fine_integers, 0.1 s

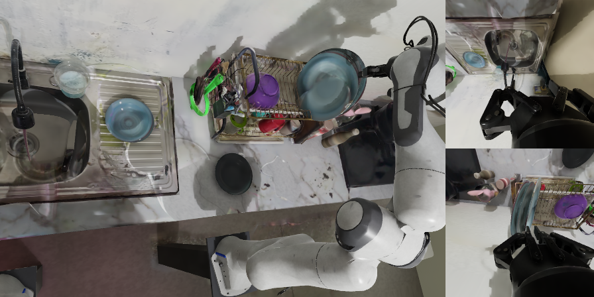R 561 -688 545, 34 -13 -93, -3 99 -15, 17. L 348 440 396, 49 0 -87, 1 100 1, 87. Camera 150 200 1100, 23 -47 -85, -12 -88 45
56105,-68753,54520,-804,27852,-1981,1744,34756,43968,39560,111,26314,84,8732

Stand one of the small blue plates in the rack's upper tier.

51688,-66839,53044,-578,27964,-1895,1765,34756,43964,39561,112,26314,83,8738
